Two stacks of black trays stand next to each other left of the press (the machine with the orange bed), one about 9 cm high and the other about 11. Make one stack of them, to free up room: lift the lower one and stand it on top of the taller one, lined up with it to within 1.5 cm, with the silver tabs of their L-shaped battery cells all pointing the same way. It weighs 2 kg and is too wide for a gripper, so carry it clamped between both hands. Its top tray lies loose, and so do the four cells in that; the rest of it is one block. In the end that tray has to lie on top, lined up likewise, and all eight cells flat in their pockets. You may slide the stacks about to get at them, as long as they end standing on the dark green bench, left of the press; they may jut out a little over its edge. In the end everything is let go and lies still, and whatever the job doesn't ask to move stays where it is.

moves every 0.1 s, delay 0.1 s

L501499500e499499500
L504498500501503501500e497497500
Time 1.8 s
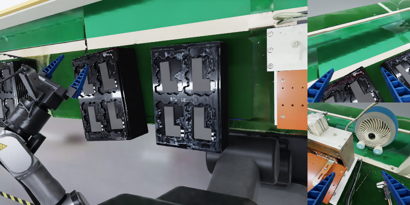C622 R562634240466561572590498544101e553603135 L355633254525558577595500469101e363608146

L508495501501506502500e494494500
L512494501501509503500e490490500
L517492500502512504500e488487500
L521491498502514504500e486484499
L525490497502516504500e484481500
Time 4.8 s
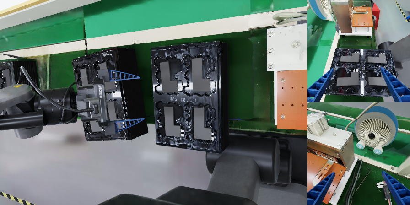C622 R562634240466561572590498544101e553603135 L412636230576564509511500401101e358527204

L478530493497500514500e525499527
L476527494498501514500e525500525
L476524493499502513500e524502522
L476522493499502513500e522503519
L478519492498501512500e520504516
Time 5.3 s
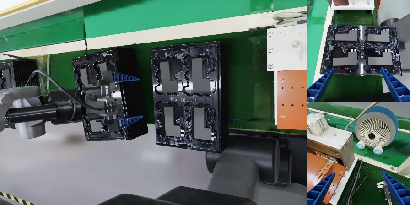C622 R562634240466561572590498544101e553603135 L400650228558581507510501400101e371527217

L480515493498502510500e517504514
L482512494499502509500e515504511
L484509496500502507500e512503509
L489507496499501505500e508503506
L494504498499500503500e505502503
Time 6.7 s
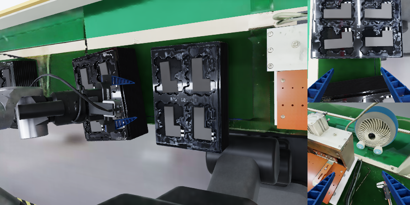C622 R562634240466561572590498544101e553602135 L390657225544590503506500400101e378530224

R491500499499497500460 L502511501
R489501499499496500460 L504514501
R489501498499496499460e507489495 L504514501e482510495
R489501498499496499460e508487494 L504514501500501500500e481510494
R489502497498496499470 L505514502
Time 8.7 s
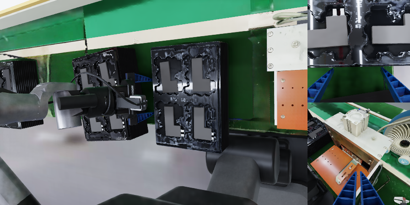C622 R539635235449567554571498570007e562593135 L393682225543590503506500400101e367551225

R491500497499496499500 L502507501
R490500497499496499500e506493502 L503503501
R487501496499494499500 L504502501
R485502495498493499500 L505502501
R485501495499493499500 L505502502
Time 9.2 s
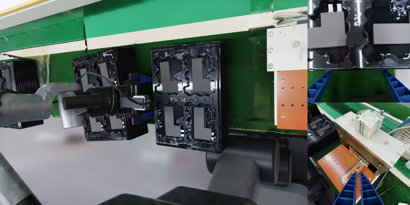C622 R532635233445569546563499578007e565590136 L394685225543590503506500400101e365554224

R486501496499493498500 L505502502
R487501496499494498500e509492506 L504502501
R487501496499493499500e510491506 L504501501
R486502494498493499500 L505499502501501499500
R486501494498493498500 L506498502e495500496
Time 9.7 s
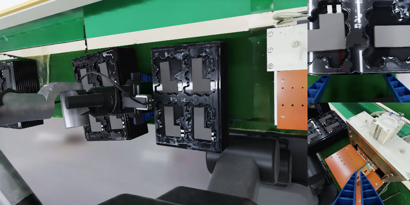C622 R527636231442571539555498584007e568588139 L395686225543590503505501400101e365555224

R485501495499492498500 L506498501
R485501495499492499500 L507498501500500498500
R489501496499495499500 L507498501
R489501497499495498500 L509498501
R487501496499493498500 L511497501
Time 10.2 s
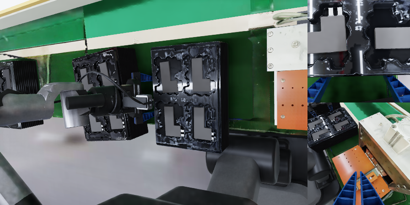C622 R520636229440574531545499589007e572587144 L395685225543590503506501400101e364555223

R486501495499492498500e511492513 L513497501
R486502495499492498500e511491513 L515496501501501496500
R486502495499492498500 L517495502501501496500
R491501498500495499500 L517495502500501496500
R491501498500495499500 L519495502500501496500
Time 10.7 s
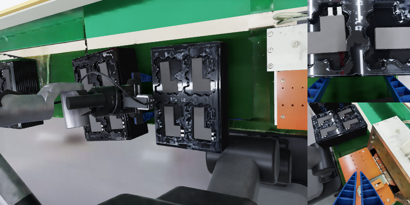C622 R514637226439576522533499594007e576584150 L395686225542591503506501400101e363555223

R488502497500493498500 L521495502501501496500e497501498
R485502496499492498500 L522494502501501495500e496501497
R485502496499492498500 L524494502501501495500
R486502496500492497500 L526493502500501495500
R491502498500495498500 L525493502500501494500
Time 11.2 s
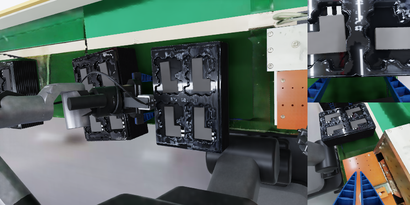C622 R508638225440578514522500598007e579584157 L395686225540591503506501400101e362555221

R491502498500496499500 L527493502501501494500
R500500500500500500500 L500500500500500500500
R500500500500500500500 L500500500
L498500500
hold
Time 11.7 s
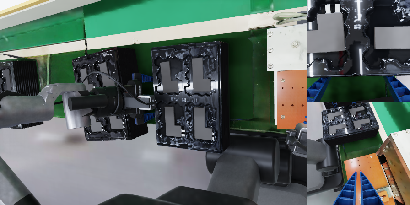C622 R506639224440579512518500598007e580584160 L395686225540592503506500400101e362555222

hold
L502499502
L502499502
hold
hold
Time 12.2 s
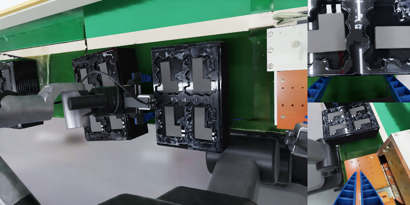C622 R505639224440579511518500598007e580584162 L395686225540592503506500400101e362554222

hold
R495502499500498499500 L503498500
R489503499500495498500 L505497500
R486503498500493498500 L507496501
R486503499500493498500 L507496501
R486503498499494498500 L509496501
R491502499500496499500 L509496502
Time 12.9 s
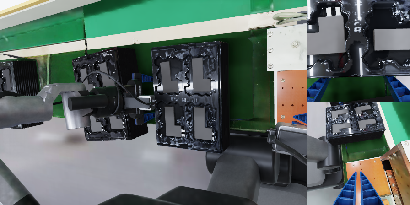C622 R500640223442581506510500600007e581584170 L396685225538592502506500400101e362554221

R491502500500496499500 L511496502
R489504500500496499500 L513495502
R487505501500496498500 L515494502501500497500
R487505500500496498500e498503520 L516494502501500496500
R486504500500496499500e498503520 L518494502501500496500
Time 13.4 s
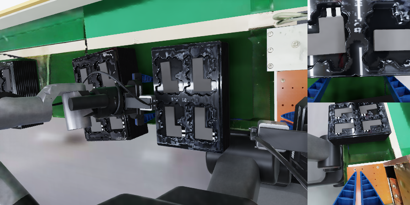C622 R494643223444583501502500600007e580587179 L396684225537593503506500400101e361553220

R487505500500496499500 L519494502501501497500
R487505501500496499500 L521493502501501496500
R486505501500496498500 L521493502500500496500
R491503501e497500516 L516495502500500497500
R490502502e498498514 L518495502501501496500
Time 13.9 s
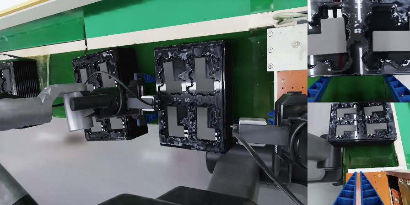C622 R488645223447585498497500600007e577591188 L399684225537593503506500400101e360553220

R490505502 L520494503501501496500
R486505502500499499500 L523494503501501496500
R486505502 L525493503501501496500
R491502502e497499514 L525493503501501495500
R492503501e498496514 L527492503501501494500
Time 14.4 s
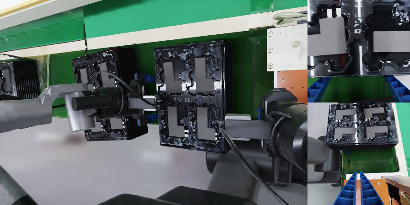C622 R482647224448585498496500600007e574594194 L399684225535594503507500400101e359554218

R492505502500500498500 L529492503501501493500
R489504502 L531491503501501493500
R500500500 L500500500500500500500
R500500500 L500500500
L490502499
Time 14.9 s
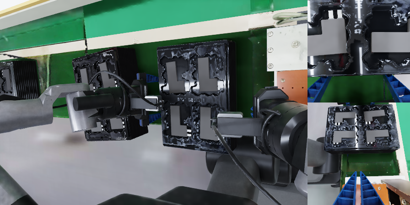C622 R480648225449586498496500600007e572594198 L400683225535594503507500400101e358554218

R497500500 L496501500
L497501500
hold
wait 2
L500503501500500495500
L500507502500500491500
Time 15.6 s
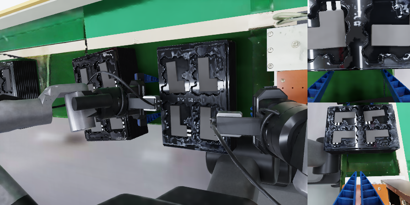C622 R479648225449586498496500600007e572595199 L400684225539592503507501400101e360555219

L496507500500501495500
L497507499500501494500
L499509499500501490500
L497508498500501494500
L501503497
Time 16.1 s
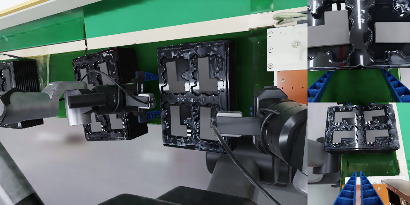C622 R479648225449586498496500600007e572595199 L399687226550587504506501400101e364559224

L507498499
L510496500
L510495501
L510495501
L510496500e495498496
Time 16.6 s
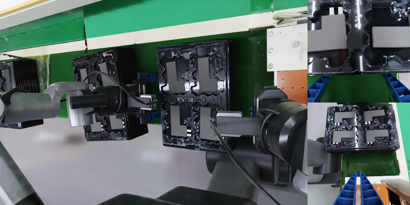C622 R479648225449586498496500600007e572595199 L401687226550587503506500400101e364559224

L510496501e495499496
L513495501
L515494501
L516494501500500497500
L518493501500501496500
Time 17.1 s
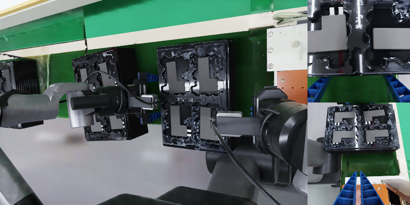C622 R479648225449586498496500600007e572595199 L402686226548588503507500400101e363558222

L519493501500501496500
L519493501501501496500
L518493501501501497500
L519492501500500496500
L519493501500500496500
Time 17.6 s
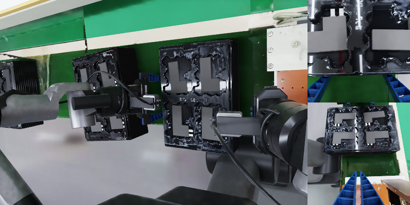C622 R479648225449586498496500600007e572595199 L403686225548588503507500400101e363557222

L519493501501501496500
L519493502501501496500
L520492501501501496500
L519492501500501497500
L520492501500501496500
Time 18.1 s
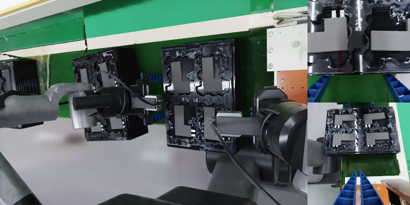C622 R479648225449586498496500600007e572595199 L406685225547588503507500400101e362557222

L519493501501501496500e498500499
L516494501501500496500
L515494501500500496500
L514494501500501496500
L514494501501501496500
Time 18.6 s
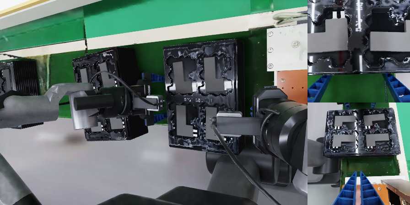C622 R479648225449586498496500600007e572595199 L408684225548588503507500400101e362557221

L512495502501501497500
L512496501
L512496501
L512496501500501497500
R498501500 L506496501
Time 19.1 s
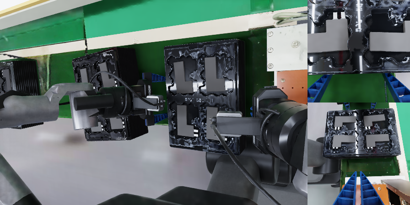C622 R479648225449586498496500600007e572595199 L408684226548588503507500400101e362556221

R497502501 L499496501
R496502501 L495497500501500499500
R496502501e500494509 L493493500
R496502501e500493510 L494488500
R498502502 L495486500
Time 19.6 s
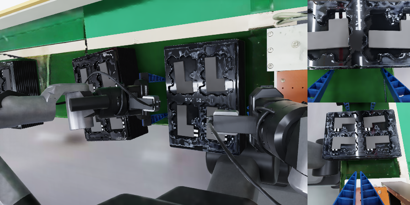C622 R477649225449586498496500600007e571595200 L406681226550587504507500400101e362554222

R496502501 L495486500
R495502501 L495486500
R497501500e499496508 L497490500
R498501500e500494508 L497490499
R499501501 L496488499
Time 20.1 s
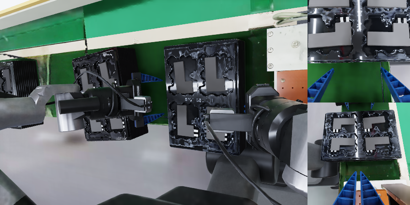C622 R476650226449586498496500600007e570594203 L404675226550587504507500400101e363547221

R498501501 L495486500
R497501501500500499500 L495486500
R497502500 L495486500
R497501501 L495486500
R497501501e500495506 L495486499
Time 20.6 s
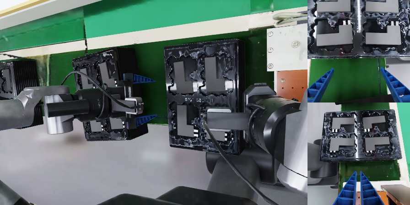C622 R474651226450586498496500600007e569594205 L401668226550587504507500400101e364541220

R497501501e500495507 L495487499
L497492500
R499501501 L495493500
R498501501 L492491498500500501500
R497501500 L490490498
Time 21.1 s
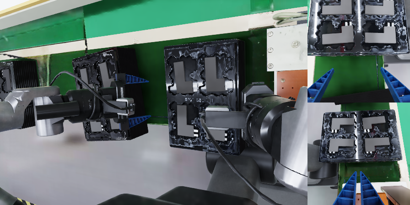C622 R473651226450586498496500600007e568594207 L398663225549587504507501400101e366535218

R497501500 L490490499
R497502500 L489491499
R497502501e499497506 L489491499
R498501501e499496507 L489490499500500501500
R499501501 L490491500
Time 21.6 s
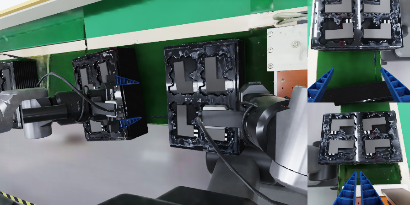C622 R472652227449586498496500600007e567594208 L393658225549587504507501400101e367530217

R498501500 L488495500500500502500
R498501500 L486498499
R498501501 L486499498499499502500
R498501501 L485499498
R497501501 L485499499500499502500
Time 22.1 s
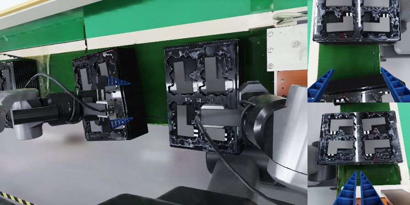C622 R471653227450586498496500600007e567594209 L386656224546589504508500400101e368528216

R498501500 L485499499
R498501500e498497506 L486499499500499502500
R498501500e498497507 L485499498
L491499499
R500501501 L491500499500499502500
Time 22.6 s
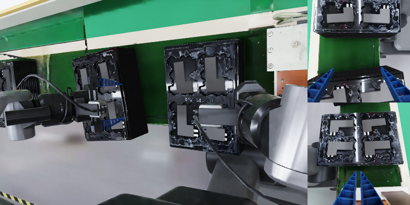C622 R470653227450586498496500600007e566594211 L379655224544590504509501400101e367528215

R499501501 L488500498
R498500501500500499500 L486500498499499502500
L485501498
R498500500 L485501497500499502500
L485501497
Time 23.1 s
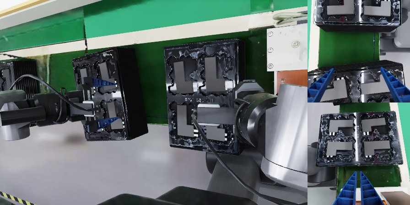C622 R469653227450587498496500600007e565594211 L373655223541591504510500401101e367528215

R499501500 L485501498500499502500
L485501498499499502500
L491500498
L491500498499500502500
L488501497
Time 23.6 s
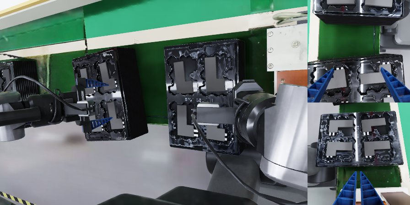C622 R469654227450587498496500600007e564595212 L366655222538592505512500401101e366529215

Re501495504 L485501497500499502500
Re501495504 L485501497
L485500498500499502500
L485501497
L486501497499499502500
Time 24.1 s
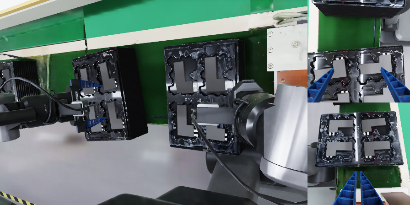C622 R469654227450587498496500600007e565593212 L358655222535594505513501401101e365529214

L485501497
L491500498
L491501497500499502500
L488501497
L485500498500499502500
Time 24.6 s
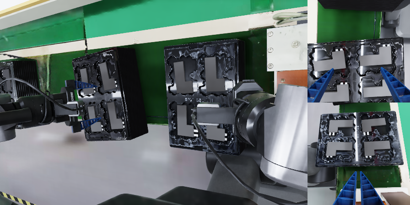C622 R469654227450587498496500600007e565593212 L353655221532595505514501401101e364531214

L485501498
L486501497499499502500
L485501497
L485500497499499502500
L485501497
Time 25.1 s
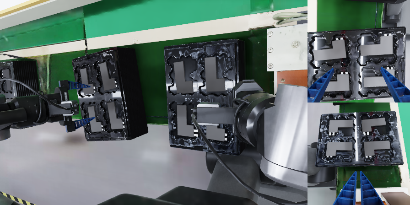C622 R469654227450587498496500600007e565593212 L345655220529596505515500401101e362532213

L491501497
L491501497500499501500
L489501498500499502500
L485501497
L485501497499499502500
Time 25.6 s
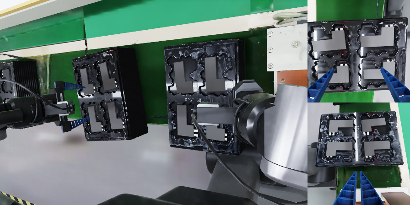C622 R469654227450587498496500600007e565593212 L339655220527596505516501401101e361534213

L485501497
L486501497500499502500
L485501497
L485501498500499502500
L491501498
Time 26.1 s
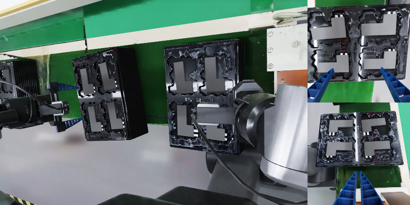C622 R469654227450587498496500600007e565593212 L331655219523597505517501402101e359536212

L492502498
L488503498499499501500
L486503498
L487503498
L487503498500500501500
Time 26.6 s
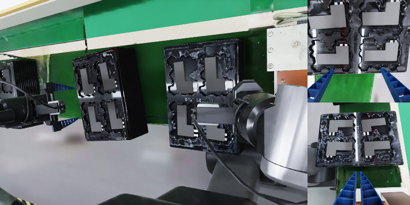C622 R469654227450587498496500600007e565593212 L326656218521598505518501402101e357539212

L488503498
L490502499
L491502498500499501500
L492502498
L493502499
